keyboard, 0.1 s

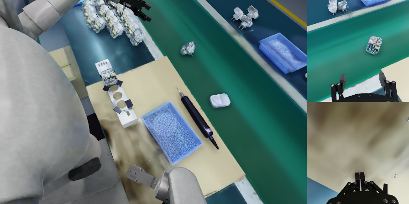R 53 689 5, 0 100 0, 38 0 92, 2. L -25 508 721, 82 57 8, 8 3 -100, 71. Camera 701, 0 88 47, 100 0 0

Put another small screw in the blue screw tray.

R> r10 x2
